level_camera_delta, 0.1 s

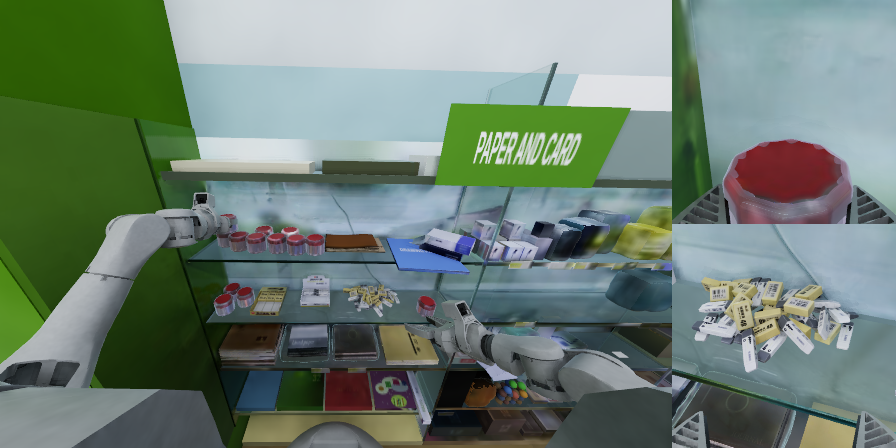R 304 559 497, -28 57 77, 94 0 35, 87. L -437 269 707, -23 31 92, 97 0 25, 70. Base. Camera 675, 1 36 93, 100 -2 0

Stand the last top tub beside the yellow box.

R500500500500500500501 L500499500500500500496 B500500500
